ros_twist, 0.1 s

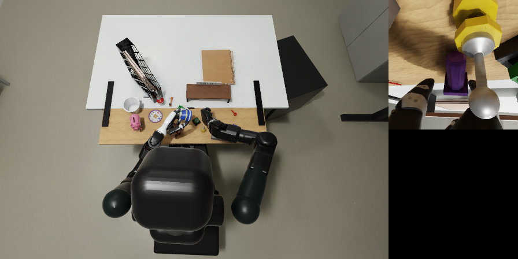R 494 -120 26, 63 -19 -75, 24 97 -5, 45, tips 9 38 211, 15 96 203, -3 55 138, -25 64 135, -47 75 136. L 432 5 163, 19 -91 38, 98 15 -14, 61, tips 5 34 182, 15 144 186, 25 88 133, 47 96 126, 69 107 120. Camera 31 -35 1120, 32 0 -95, 4 -100 1

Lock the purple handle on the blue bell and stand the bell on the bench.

right_twist: {linear: {x: 0.001, y: -0.001, z: -0.004}, angular: {x: 0.00, y: 0.00, z: 0.00}}
right_gripper: {position: 0.044}
right_thumb: {thumb_x: 0.000, thumb_y: 0.000, thumb_z: 0.000}
right_index: {index_x: 0.000, index_y: 0.000, index_z: 0.000}
right_middle: {middle_x: 0.000, middle_y: 0.000, middle_z: 0.000}
right_ring: {ring_x: 0.000, ring_y: 0.000, ring_z: 0.000}
right_little: {little_x: 0.000, little_y: 0.000, little_z: 0.000}
left_twist: {linear: {x: 0.000, y: 0.000, z: 0.000}, angular: {x: 0.00, y: 0.00, z: 0.00}}
left_gripper: {position: 0.015}
left_thumb: {thumb_x: 0.000, thumb_y: 0.000, thumb_z: 0.000}
left_index: {index_x: 0.000, index_y: 0.000, index_z: 0.000}
left_middle: {middle_x: 0.000, middle_y: 0.000, middle_z: 0.000}
left_ring: {ring_x: 0.000, ring_y: 0.000, ring_z: 0.000}
left_little: {little_x: 0.000, little_y: 0.000, little_z: 0.000}
